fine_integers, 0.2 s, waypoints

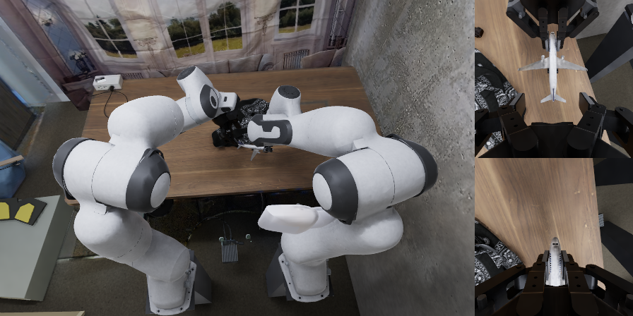R 405 -154 174, 4 13 -99, -97 25 0, 14. L 437 -36 237, -11 -45 -88, -97 24 0, 68. Camera -200 2 1129, 51 -3 -86, -8 -100 -1
40518,-15399,17372,-18629,23919,1219,1422,43654,-3646,23677,16788,-21521,4170,6830

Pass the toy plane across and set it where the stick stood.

40498,-15458,17446,-18591,23940,1203,2,43147,-5340,20439,16832,-21577,4137,4700
